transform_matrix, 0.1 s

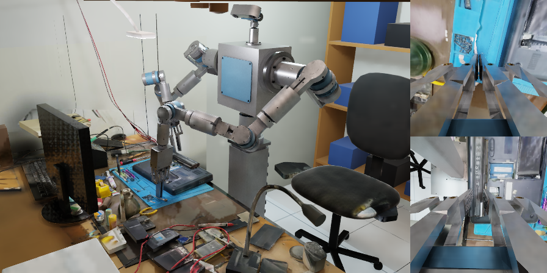R 251 -239 91, -3 28 -96, 99 11 0, 23. L 478 4 24, 4 -12 -99, -97 -24 -1, 2. Camera 1094 1239 773, -53 -78 -34, -83 56 0
right matrix: -0.104 0.994 -0.031 0.251 0.955 0.109 0.275 -0.239 0.277 -0.001 -0.961 0.091; gripper: 0.023
left matrix: 0.241 -0.970 0.043 0.478 -0.962 -0.244 -0.121 0.004 0.128 -0.012 -0.992 0.024; gripper: 0.002

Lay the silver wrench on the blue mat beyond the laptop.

right matrix: -0.105 0.994 -0.031 0.252 0.955 0.109 0.275 -0.239 0.277 -0.001 -0.961 0.091; gripper: 0.024
left matrix: 0.239 -0.970 0.045 0.479 -0.962 -0.243 -0.124 0.004 0.131 -0.014 -0.991 0.025
